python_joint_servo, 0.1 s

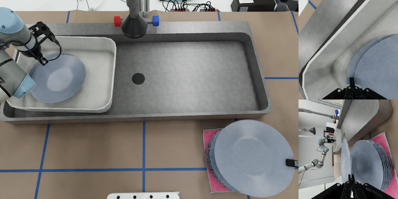R joints 14 -115 85 51 90 99, 213 -474 161, 20 91 -37, -8 -36 -93, 4. L joints -55 -120 -73 -108 -112 -2, 673 449 48, 18 17 -97, -68 -69 -24, 0. Camera 193 -13 801, 35 -2 -94, -2 -100 2
right.servo_j([0.246, -2.007, 1.492, 0.883, 1.578, 1.734])
right.gripper.move(0.004)
left.servo_j([-0.956, -2.090, -1.278, -1.887, -1.947, -0.030])
left.gripper.move(0.000)

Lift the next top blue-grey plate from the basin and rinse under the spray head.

right.gripper.move(0.001)
left.servo_j([-0.919, -2.059, -1.415, -1.784, -1.891, -0.062])
